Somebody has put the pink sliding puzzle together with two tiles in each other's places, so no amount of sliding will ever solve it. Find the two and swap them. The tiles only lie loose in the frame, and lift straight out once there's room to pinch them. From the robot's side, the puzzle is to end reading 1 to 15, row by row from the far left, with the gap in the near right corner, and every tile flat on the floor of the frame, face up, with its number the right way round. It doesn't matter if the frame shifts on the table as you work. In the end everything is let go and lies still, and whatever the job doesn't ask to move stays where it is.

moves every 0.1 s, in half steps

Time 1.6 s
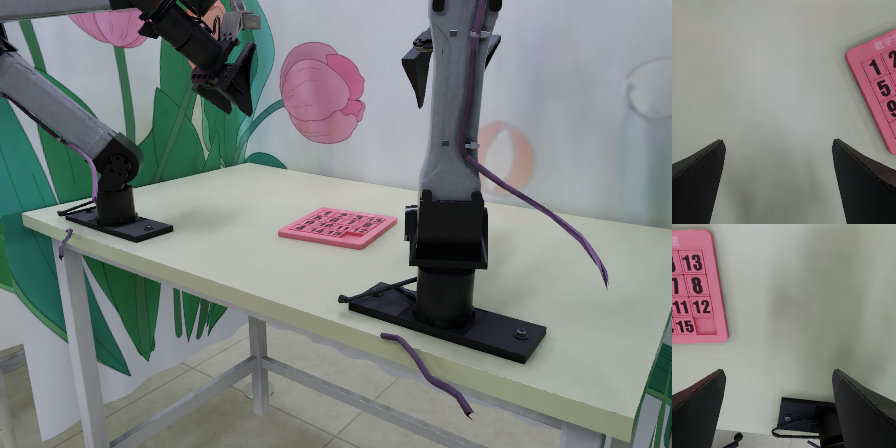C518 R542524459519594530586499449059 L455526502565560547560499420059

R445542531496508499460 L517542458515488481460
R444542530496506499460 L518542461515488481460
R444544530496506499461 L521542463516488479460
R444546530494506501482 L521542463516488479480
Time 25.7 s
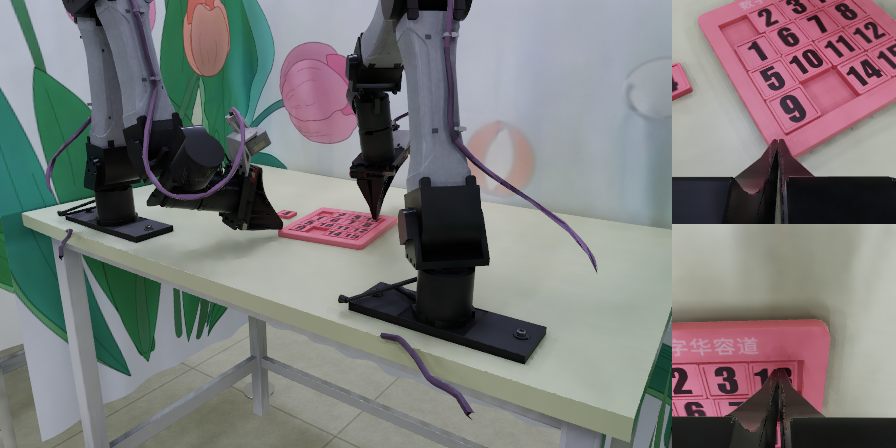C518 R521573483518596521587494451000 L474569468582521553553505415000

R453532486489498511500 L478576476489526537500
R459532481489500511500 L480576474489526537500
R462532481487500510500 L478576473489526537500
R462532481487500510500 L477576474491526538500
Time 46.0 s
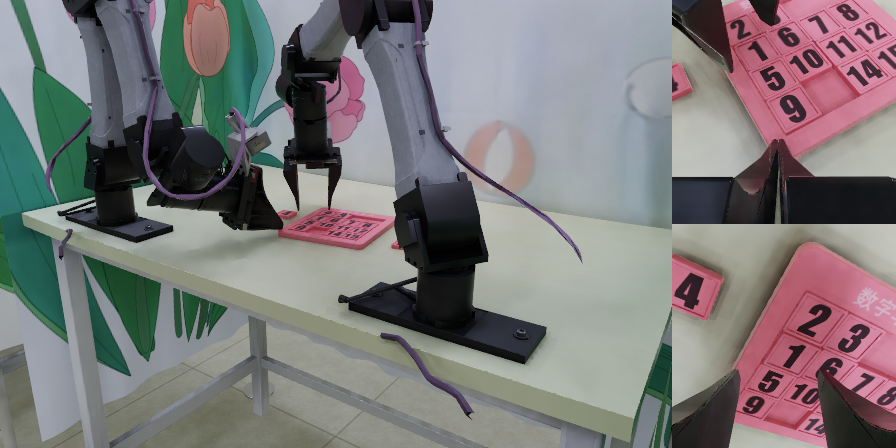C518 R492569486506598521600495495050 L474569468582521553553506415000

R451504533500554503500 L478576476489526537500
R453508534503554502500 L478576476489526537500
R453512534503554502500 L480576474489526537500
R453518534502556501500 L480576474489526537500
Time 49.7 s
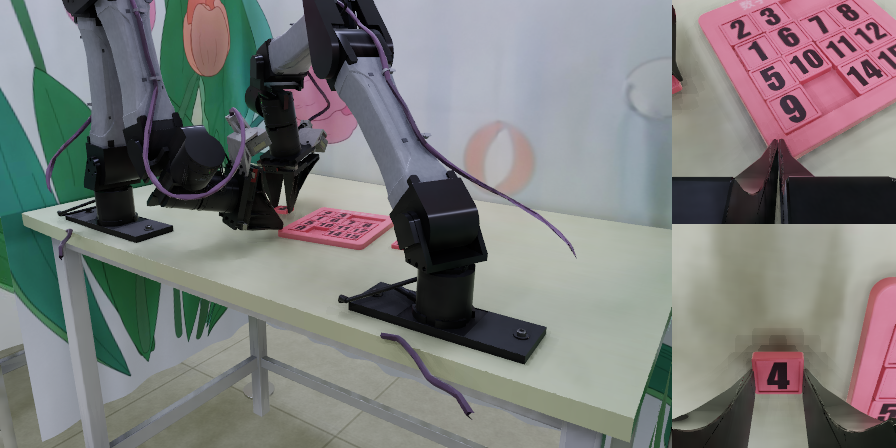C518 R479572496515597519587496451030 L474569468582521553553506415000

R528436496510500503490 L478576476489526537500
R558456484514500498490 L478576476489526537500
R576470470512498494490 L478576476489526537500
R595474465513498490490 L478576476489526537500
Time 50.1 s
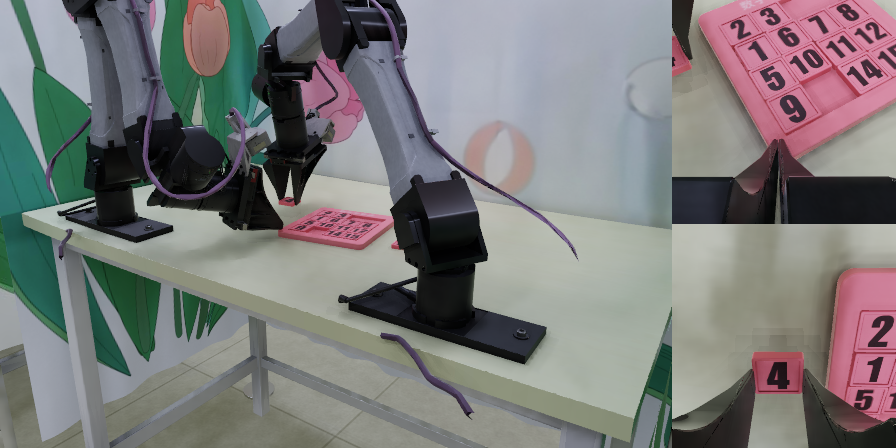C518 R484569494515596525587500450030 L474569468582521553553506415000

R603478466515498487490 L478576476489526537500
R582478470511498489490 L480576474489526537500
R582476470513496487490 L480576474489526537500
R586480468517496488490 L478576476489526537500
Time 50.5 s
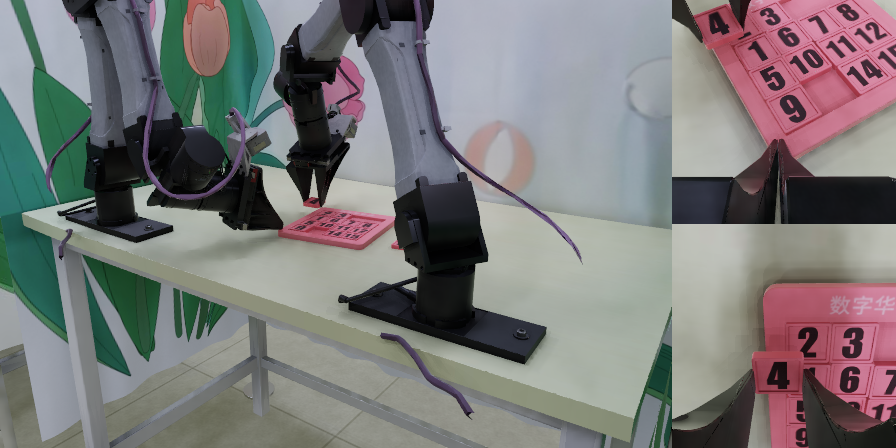C518 R495569491519593533587500450030 L474569468582521553553506415000

R577482469511496489490 L478576476489526537500
R583482468513498487490 L478576476489526537500
R586488468515496487490 L480576474489526537500
R575492465510496487490 L480576474489526537500
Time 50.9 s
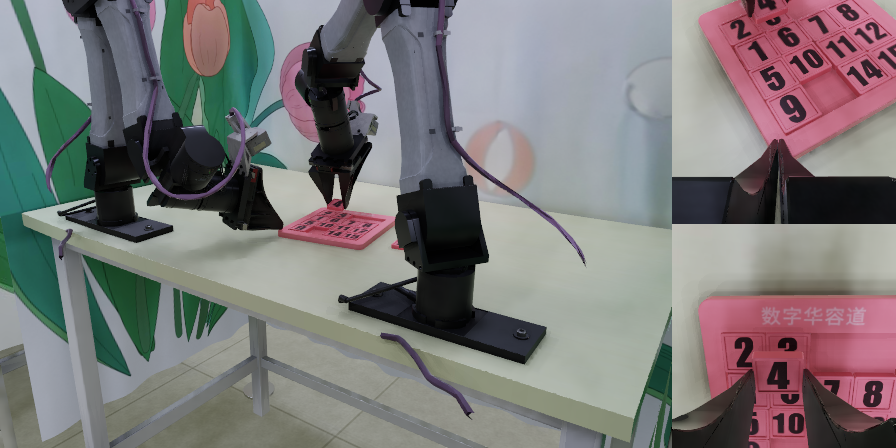C518 R506568487523589540587500450030 L474569468582521553553506415000

R583492465510498487490 L480576474489526537500
R584498467515496487490 L478576476489526537500
R574498466510496487490 L478576476489526537500
R552518469499496489490 L478576476489526537500
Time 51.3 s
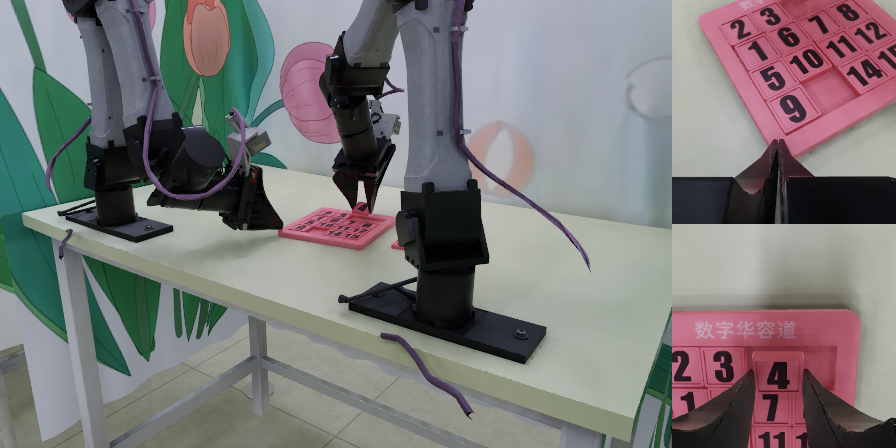C518 R516569485526585546587501450030 L474569468582521553553506415000

R527540478493496492490 L478576476489526537500
R514558463485496496490 L478576476489526537500
R509568449477496497490 L478576476489526537500
R508558451478496498490 L480576474489526537500
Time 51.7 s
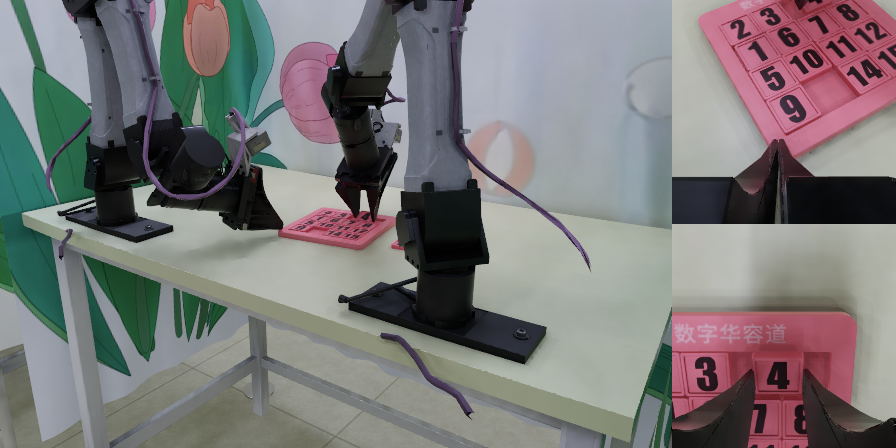C518 R517573483527585546587499451030 L474569468582521553553506415000

R506550456480496500490 L480576474489526537500
R507550458480496500490 L478576476489526537500
R496546446479494504490 L478576476489526537500
R488542437478492506490 L478576476489526537500
R483540431477492507490 L480576474489526537500
R483538431477492507490 L480576474489526537500
R488542440471494511490 L478576476489526537500
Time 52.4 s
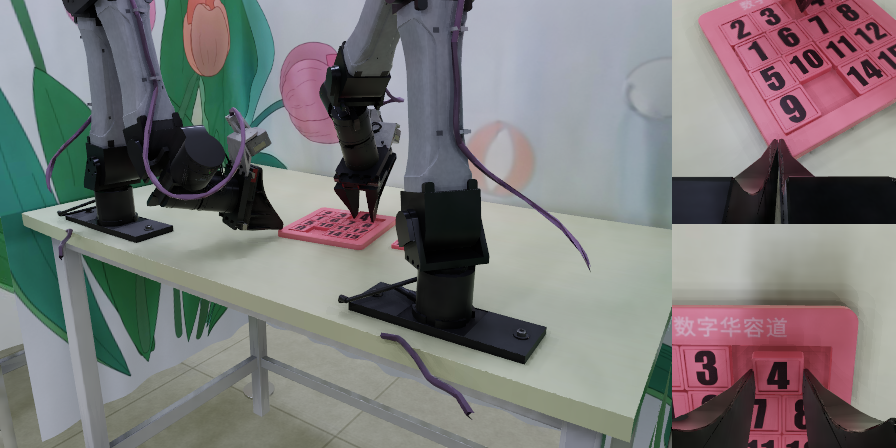C518 R517573483527585546587499451030 L474569468582521553553506415000

R495542448465496513490 L478576476489526537500
R500544452461496515490 L478576476489526537500
R499546462459496517490 L480576474489526537500
R496544459466494514490 L478576476489526537500
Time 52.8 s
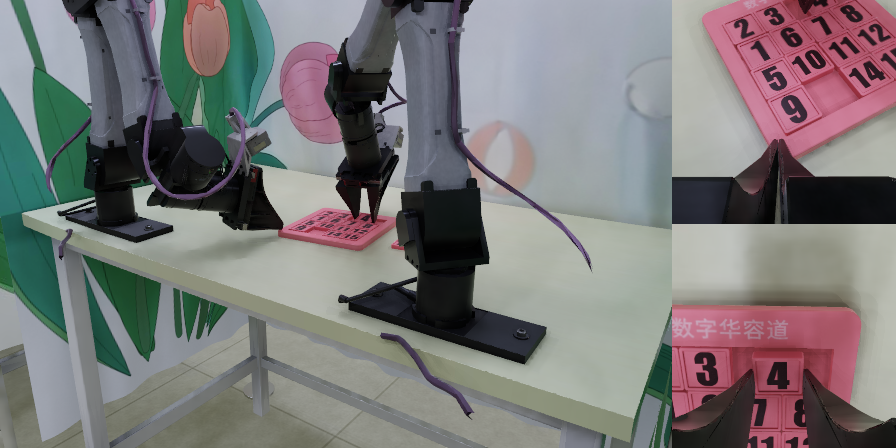C518 R517573482524590537587497451030 L474569468582521553553506415000

R498544463462494516490 L478576476489526537500
R503546464455496518490 L478576476489526537500
R501544466462496516490 L480576474489526537500
R500542464473494512490 L480576474489526537500
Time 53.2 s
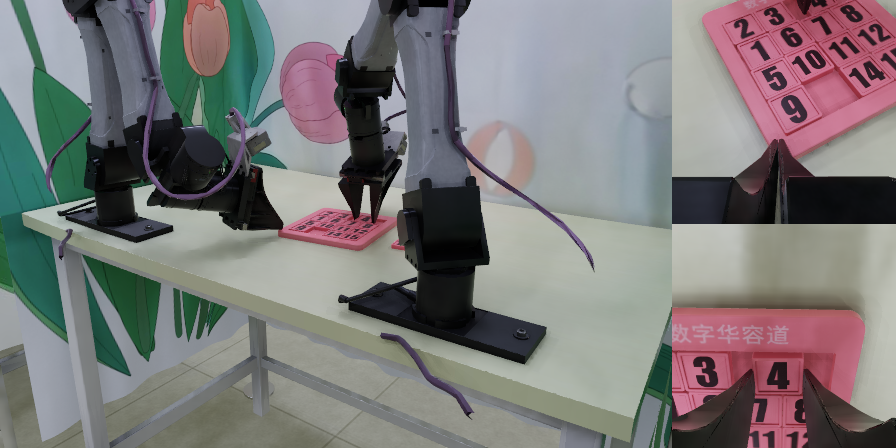C518 R517574481518595526587497451030 L474569468582521553553506415000

R501540460477494507490 L478576476489526537500
R501540460478496506490 L478576476489526537500
R502540461479496504490 L478576476489526537500
R502540461479496504490 L480576474489526537500
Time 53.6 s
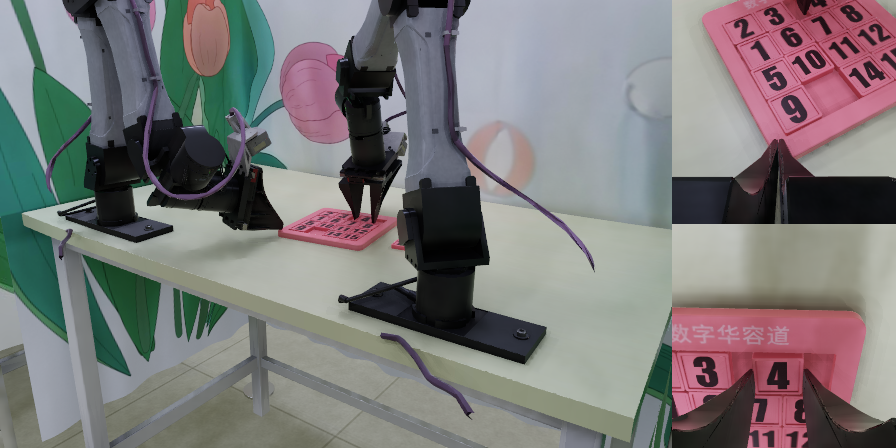C518 R517574481517595526587497451030 L474569468582521553553506415000

R502540461479496504490 L480576474489526537500
R502540461480496502490 L478576476489526537500
R502540461482496504490 L478576476489526537500
R502540461482496504490 L478576476489526537500
R502520474489498504490 L478576476489526537500
R504500488499500502490 L478576476489526537500
R504500488498498503515 L480576474489526537500
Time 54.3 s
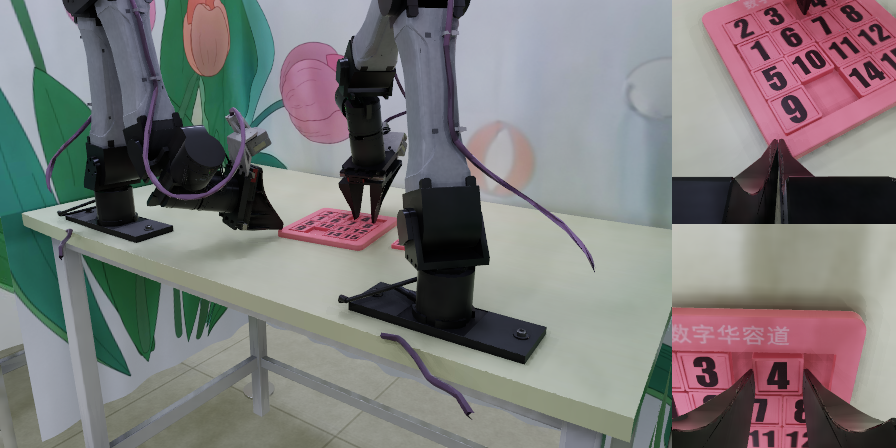C518 R517574481517595525587497451032 L474569468582521553553506415000

R504502488498498503515 L480576474489526537500
R503502487498498503511 L478576476489526537500
R503502487 L478576476489526537500
R503502487 L478576476489526537500
R503502487 L478576473489526537500
R503484492500500503500 L480576474489526537500
R503466500503500502500 L478576476489526537500
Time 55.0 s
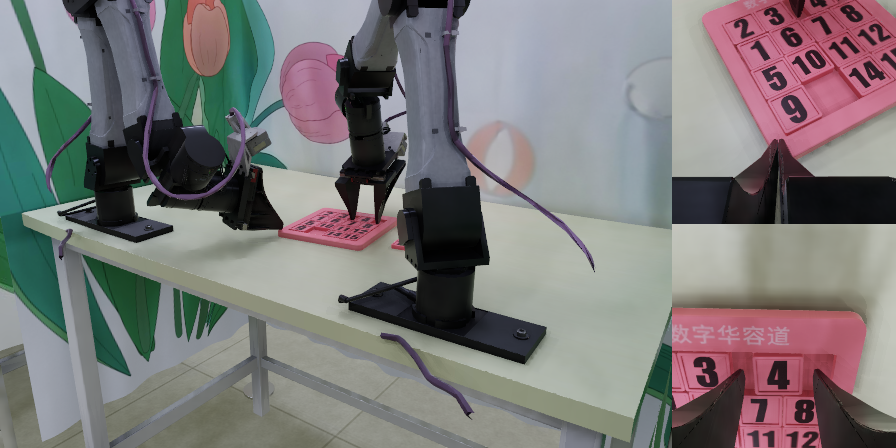C518 R517574481517595525587497451044 L474569468582521553553506415000

R503454500 L477576477489526537500
R502442504506500502500 L478576476489526537500
R476458514503500502460 L480576474489526537500
R450478525498502503460 L480574474489526537500
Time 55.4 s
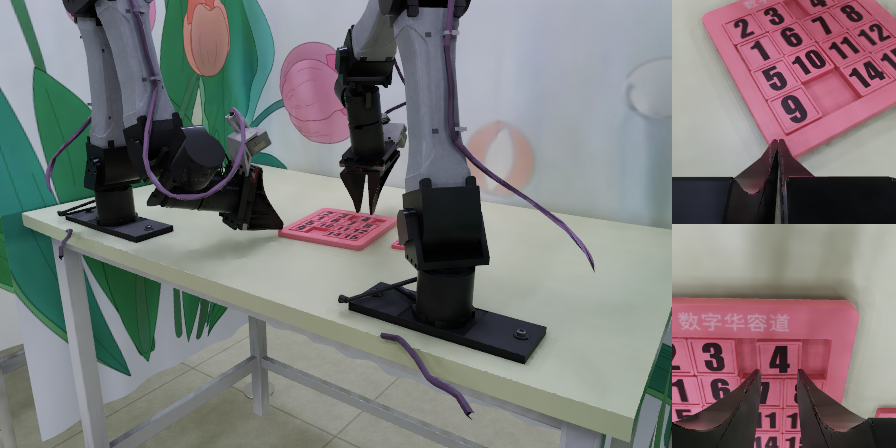C518 R515569483517595524587497451012 L474569468582521553553506415000

R436494534496504505478 L478576476489526537500
R430516529490504503500 L478576476489526537500
R435520528490506503500 L478576476489526537500
R435514535495508504500 L478576476489526537500
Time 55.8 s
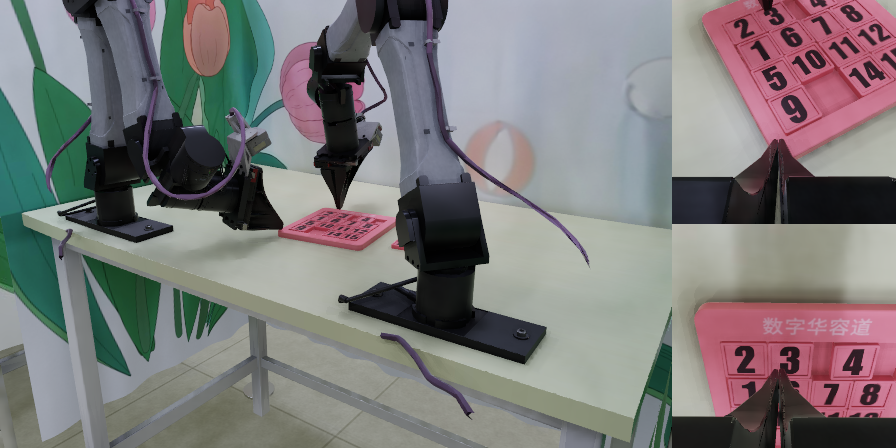C518 R504570489516596521587496450000 L474569468582521553553506415000

R459526517495508504500 L480576474489526537500
R483542492492506501500 L480576474489526537500
R506556472486504499500 L478576476489526537500
R513568460480500497500 L478576476489526537500
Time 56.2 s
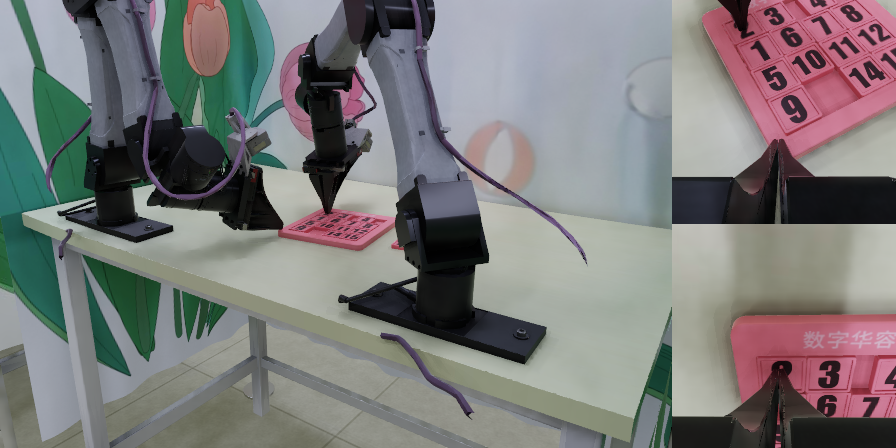C518 R500573492516597520586497448000 L474569468582521553553506415000

R516562457480500497500 L478576476489526537500
R516562457480500497500 L480576474489526537500
R534556450478500496500 L480576474489526537500
R549550447479500494500 L478576476489526537500
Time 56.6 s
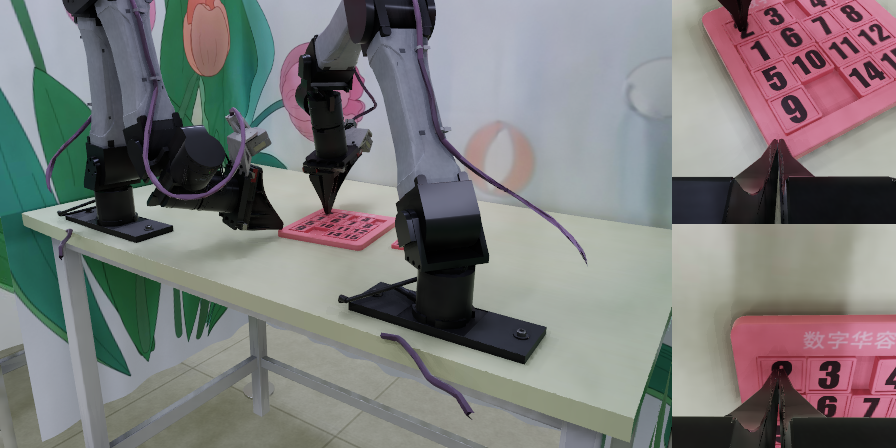C518 R500573492516596522586498448000 L474569468582521553553506415000

R555548442478500493500 L478576476489526537500
R565544439476500492500 L478576476489526537500
R568542439476498489500 L478576476489526537500
R561542444479498488500 L478576476489526537500
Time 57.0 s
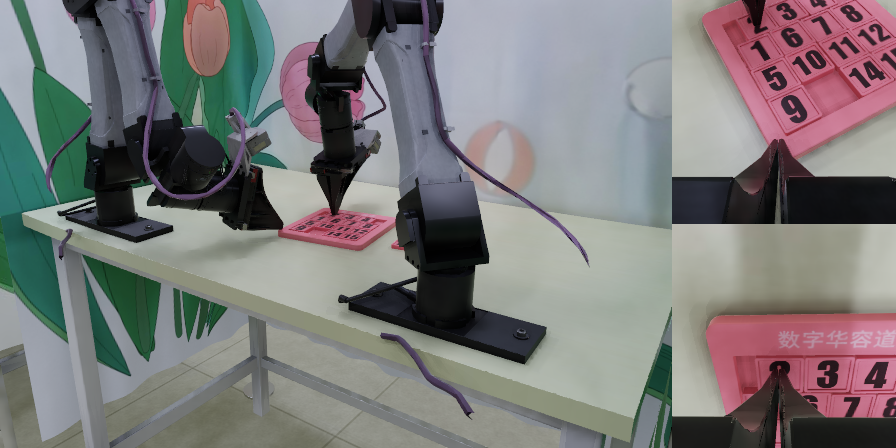C518 R504573490515597521585498447000 L474569468582521553553506415000

R556542447480496490500 L480576474489526537500
R554540446480496490500 L480576474489526537500
R556540444479498488500 L477576474489526537500
R556540444479498488500 L477576474489526537500
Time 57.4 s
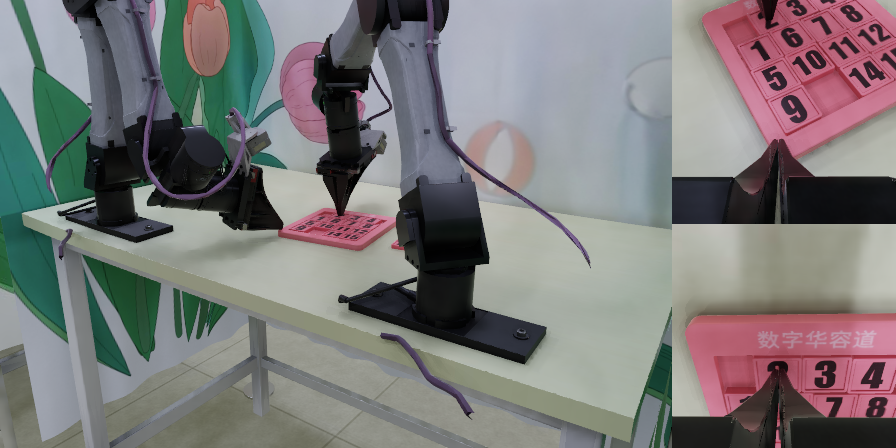C518 R506573488515597520585498447000 L474569468582521553553506415000

R554540446480498490500 L478576476489526537500
R552540446480498490500 L478576476489526537500
R546540450480498490500 L478576476489526537500
R541540453480496490500 L478576476489526537500
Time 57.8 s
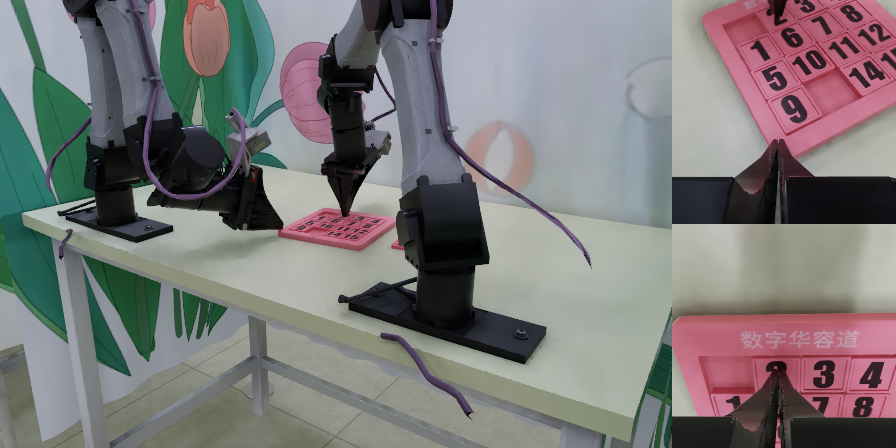C518 R508573487515597520585498447000 L474569468582521553553506415000

R538540454480496490500 L478576476489526537500
R538540454480498490500 L478576476489526537500
R538540454480498490500 L480574474489526537500
R538540454480498490500 L480574474489526537500
R538540454480498490500 L478576476489526537500
R538540454480498490500 L478576476489526537500
R520502478494500495500 L478576476489526537500
R500464500506500502500 L480576474489526537500
R502456501 L480576474489526537500
R502450501 L478576476489526537500
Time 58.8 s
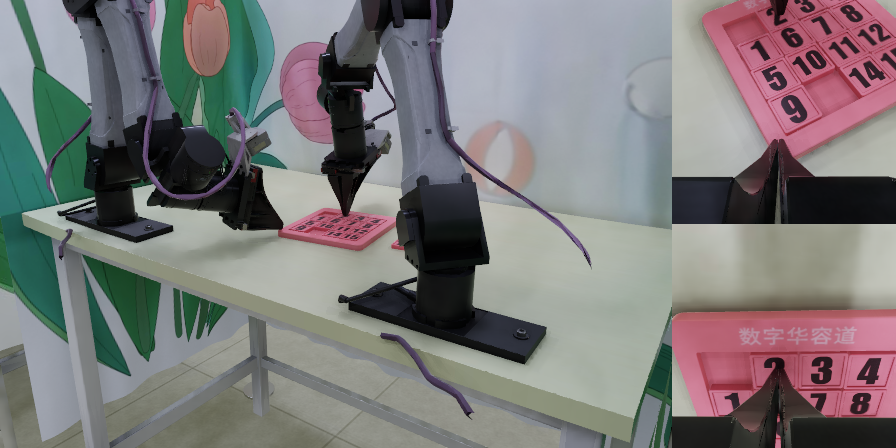C518 R508573487515597519585497448000 L474569468582521553553506415000

R483456479501500506500 L478576476489526537500
R463466456495498506500 L478576476489526537500
R449474442491498508500 L478576476489526537500
R433482433489498511500 L478576476489526537500
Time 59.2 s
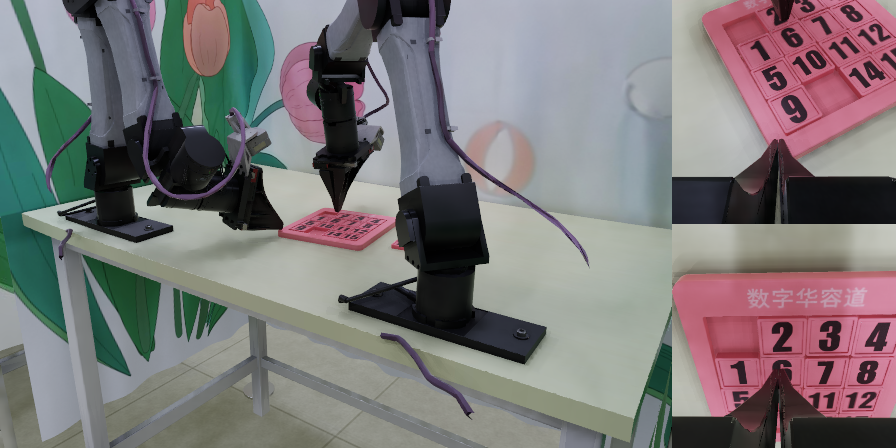C518 R503570482514598516586496449000 L474569468582521553553506415000

R432488427487500513500 L480576474489526537500
R449490438489502511500 L480574474489526537500
R452500438485502509500 L480576474489526537500
R452512435483502509500 L478576476489526537500
